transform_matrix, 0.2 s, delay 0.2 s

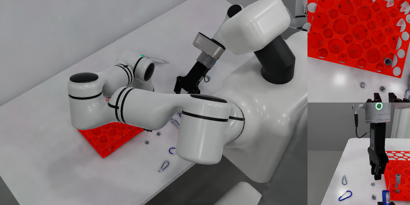R 291 -38 100, 0 82 -57, 100 0 0, 12. L 290 80 75, 2 -17 -99, 21 -96 17, 19. Camera -217 565 1118, 43 -42 -80, -70 -72 0
right matrix: 0.000 1.000 0.002 0.291 0.572 -0.001 0.820 -0.038 0.820 0.001 -0.572 0.100; gripper: 0.012
left matrix: 0.977 0.211 0.017 0.290 0.211 -0.963 -0.170 0.080 -0.019 0.170 -0.985 0.075; gripper: 0.019

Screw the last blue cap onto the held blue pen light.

right matrix: 0.001 1.000 0.002 0.291 0.574 -0.002 0.819 -0.038 0.819 0.000 -0.574 0.100; gripper: 0.000
left matrix: 0.964 0.266 0.005 0.288 0.266 -0.964 0.000 0.106 0.005 0.002 -1.000 0.025
